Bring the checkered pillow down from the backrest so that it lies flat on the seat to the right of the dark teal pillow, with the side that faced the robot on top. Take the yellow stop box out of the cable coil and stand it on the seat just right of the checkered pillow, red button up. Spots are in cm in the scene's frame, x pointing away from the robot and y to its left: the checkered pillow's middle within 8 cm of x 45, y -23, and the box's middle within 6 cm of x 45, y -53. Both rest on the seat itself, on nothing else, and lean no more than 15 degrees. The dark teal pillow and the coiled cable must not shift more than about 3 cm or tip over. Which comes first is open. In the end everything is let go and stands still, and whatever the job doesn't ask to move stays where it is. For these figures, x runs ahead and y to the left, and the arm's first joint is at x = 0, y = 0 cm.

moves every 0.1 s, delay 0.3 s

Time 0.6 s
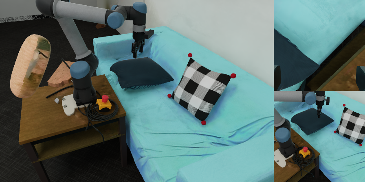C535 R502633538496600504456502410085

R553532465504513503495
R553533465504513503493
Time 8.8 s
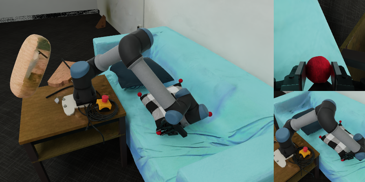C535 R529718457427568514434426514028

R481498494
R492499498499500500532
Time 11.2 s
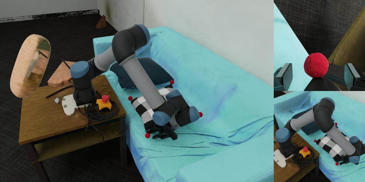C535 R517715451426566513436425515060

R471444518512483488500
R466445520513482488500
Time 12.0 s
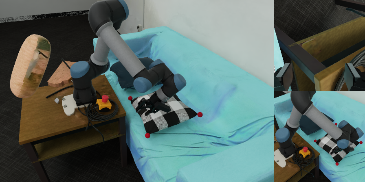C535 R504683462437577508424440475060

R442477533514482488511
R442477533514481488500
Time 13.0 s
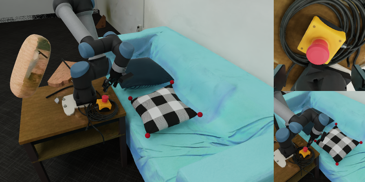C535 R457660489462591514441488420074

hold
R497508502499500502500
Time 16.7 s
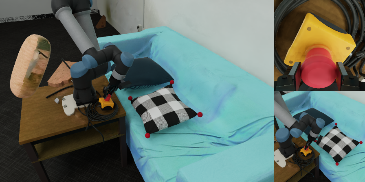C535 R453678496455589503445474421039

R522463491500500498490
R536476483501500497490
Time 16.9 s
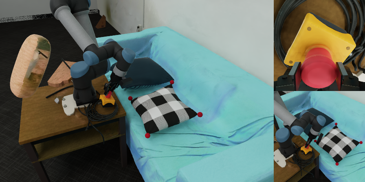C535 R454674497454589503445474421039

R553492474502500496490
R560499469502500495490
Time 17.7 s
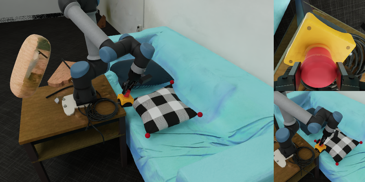C535 R486662482462592507443483420039

R563515468502499495490
R563517468502500496490
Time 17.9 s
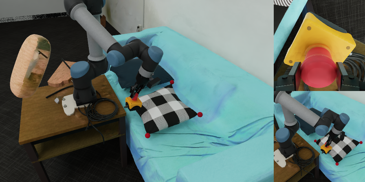C535 R497664476465593509442486420039

R562520469502500496490
R562522469501500496490
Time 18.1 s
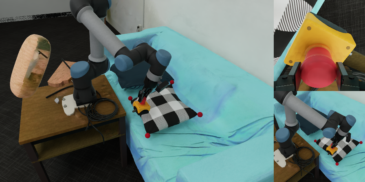C535 R508667470467594510442489419039

R561524469501500496490
R561526469501500497490
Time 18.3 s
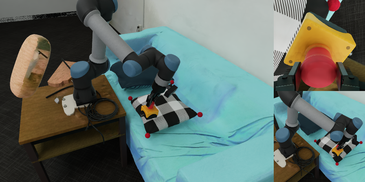C535 R519670464470595512442491419039

R560527470501500497490
R560527470502499497490
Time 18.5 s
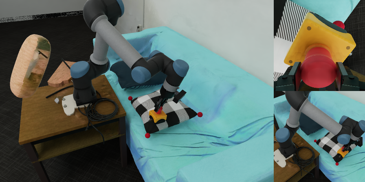C535 R530675459472595513441494419039

R557528472502499497490
R554530473501500497490
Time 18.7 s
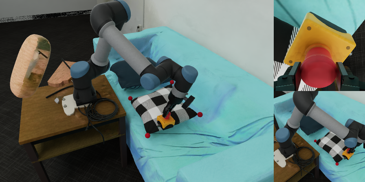C535 R541680453474596514441495419039

R540534481
R530537486500500498490
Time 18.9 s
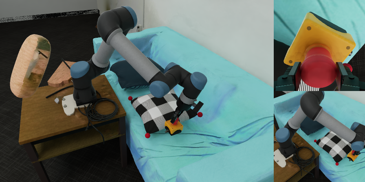C535 R552685447476596515441498419039

R517538493
R512538495
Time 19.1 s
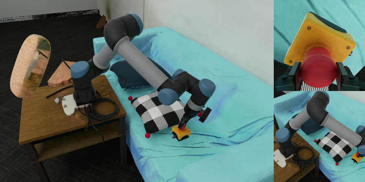C535 R561691443477596515441499419039

R506529498
R505522499
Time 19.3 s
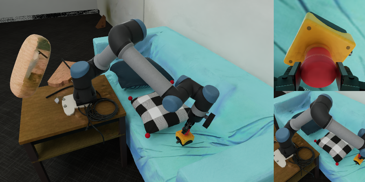C535 R565698441478596516441500419039

R504512500
R503508500
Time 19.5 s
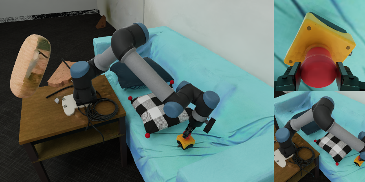C535 R566705440478596516441500419039

R502503500
R502501500
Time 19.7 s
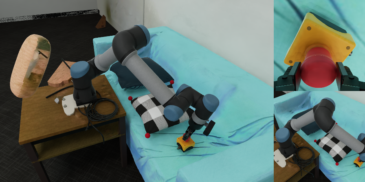C535 R567708440478596516441500419039

hold
hold
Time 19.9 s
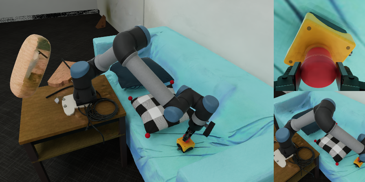C535 R567709440478596516441500419039

hold
hold
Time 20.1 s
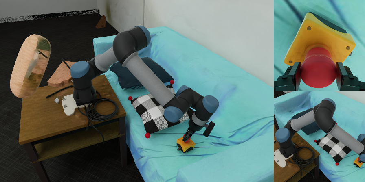C535 R567710440479596516441500419039

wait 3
R501500500500500500531
R500500500500500500531
R500500500500500500531
R500500500500500500525
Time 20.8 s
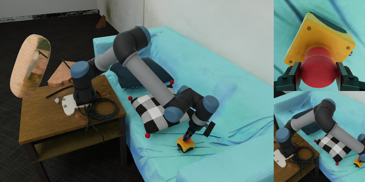C535 R567710440479596516441500419039

R500500500500500501514
hold
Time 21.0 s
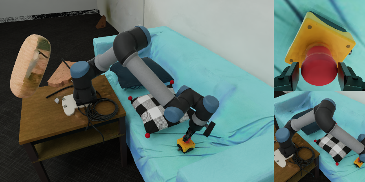C535 R568710440479596516441500419050

hold
hold
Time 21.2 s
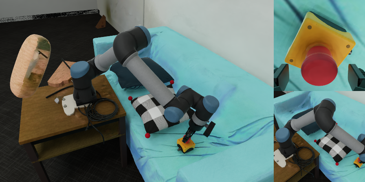C535 R568710440478596516441500419068

hold
hold
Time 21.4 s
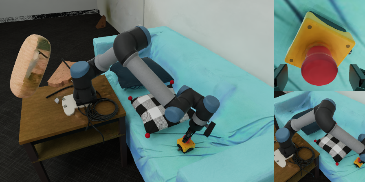C535 R568710440478596515441499419070

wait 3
R501494499
R502488498
R505474496
R507463494
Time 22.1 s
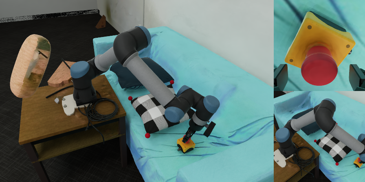C535 R568710440478596516441499419070

R508453494
R506451496
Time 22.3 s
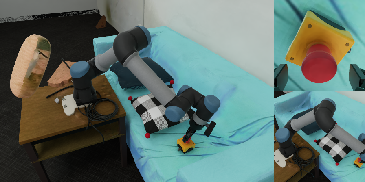C535 R568708440477596516441499419070

R504459497
R503469498
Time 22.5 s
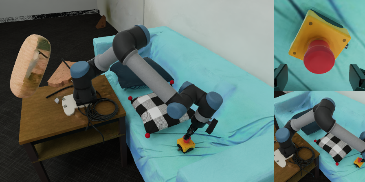C535 R569701439477596516441499419070

R502483498
R502489498
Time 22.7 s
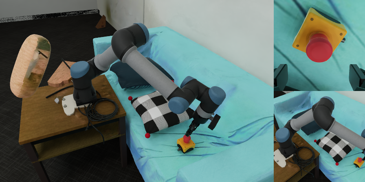C535 R570694438477596516441499419070

R501493499
R501494499
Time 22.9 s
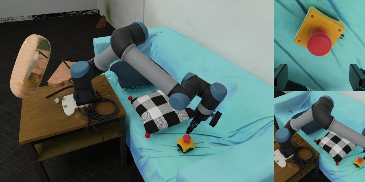C535 R570690438477596516441499419070

R501494499
R501495499
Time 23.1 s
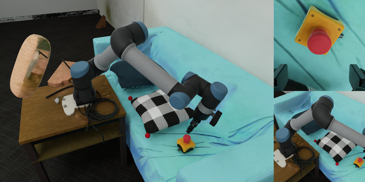C535 R570689438477596516441499419070

R501496499
R501498499
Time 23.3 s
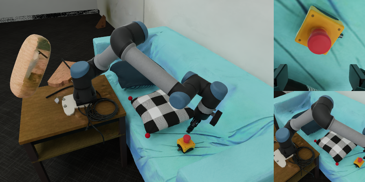C535 R570689438477596516441499419070

hold
hold
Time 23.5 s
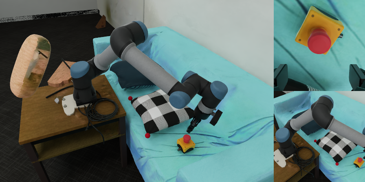C535 R570688438477596516441499419070

hold
hold
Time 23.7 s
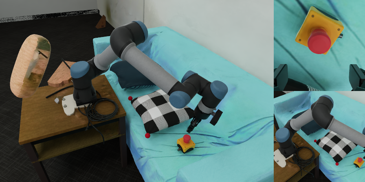C535 R570688438478596516441499419070

hold
hold
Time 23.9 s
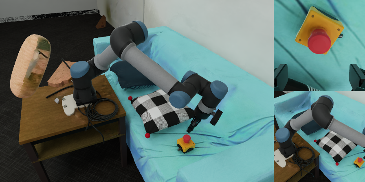C535 R570688438478596516441499419070

hold
hold
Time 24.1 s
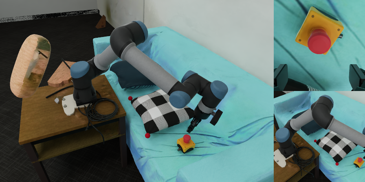C535 R570688438478596516441499419070

hold
hold
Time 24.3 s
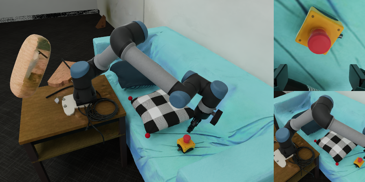C535 R570688438478596516441499419070

hold
hold
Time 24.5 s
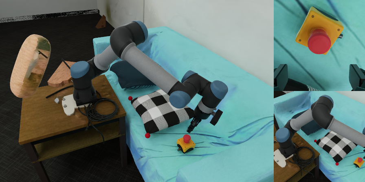C535 R570688438478596516441499419070

hold
hold
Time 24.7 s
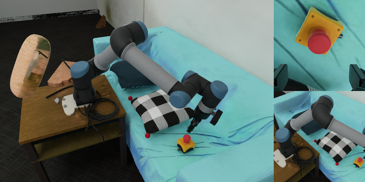C535 R570688438478596516441499419070

done
